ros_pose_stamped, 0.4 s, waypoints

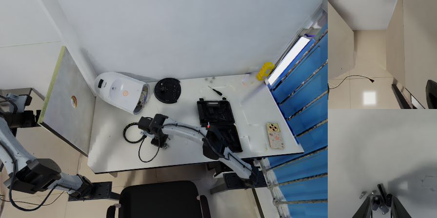R 220 23 40, -1 -3 -100, 89 -45 1, 21. L 273 568 300, 47 -1 -88, 0 -100 1, 98. Camera -102 15 956, 51 -2 -86, -6 -100 -1
right_pose: {position: {x: 0.2203, y: 0.0232, z: 0.0396}, orientation: {x: 0.850, y: 0.526, z: -0.011, w: 0.011}}
right_gripper: {position: 0.0212}
left_pose: {position: {x: 0.2728, y: 0.5675, z: 0.3000}, orientation: {x: 0.970, y: 0.003, z: 0.241, w: 0.006}}
left_gripper: {position: 0.0982}

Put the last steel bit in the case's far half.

right_pose: {position: {x: 0.2185, y: 0.0263, z: 0.0113}, orientation: {x: 0.853, y: 0.521, z: -0.009, w: 0.007}}
right_gripper: {position: 0.0219}
left_pose: {position: {x: 0.2728, y: 0.5675, z: 0.3002}, orientation: {x: 0.970, y: 0.003, z: 0.242, w: 0.006}}
